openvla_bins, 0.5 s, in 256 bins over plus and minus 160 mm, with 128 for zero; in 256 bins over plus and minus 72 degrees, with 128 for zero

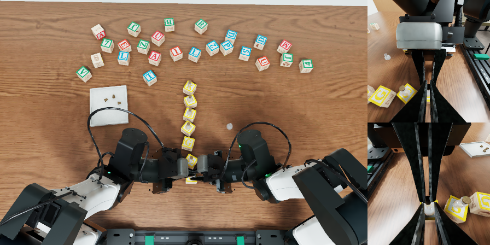R 30 140 836, -91 16 38, -2 -94 35, 17. L 15 129 804, 91 12 40, 3 93 -36, 7. Camera 877, 2 -34 -94

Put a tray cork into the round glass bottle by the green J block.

128 128 128 128 128 128 33 127 129 129 128 128 128 9
